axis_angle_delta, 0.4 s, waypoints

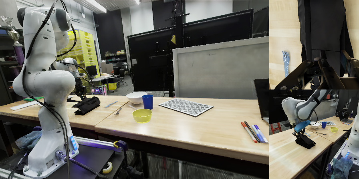R 435 220 92, -8 -31 -95, 13 94 -32, 33. Camera -385 -563 358, 91 36 -22, 34 -93 -12

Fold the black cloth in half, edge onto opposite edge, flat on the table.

position: -2.0 -6.1 0.3; rotation: 0.97 -0.24 0.03 18.7; gripper: 3.0
